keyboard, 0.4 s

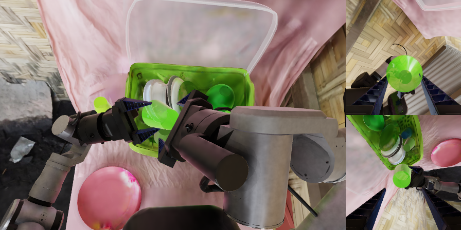R 44 488 179, -19 87 45, -42 34 -84, 88. L 6 589 234, 88 -47 8, -39 -61 69, 72. Camera 945, 9 92 37, 100 -10 0

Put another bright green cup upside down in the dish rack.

R> a8 f41 w28 k1 q1 L> x15
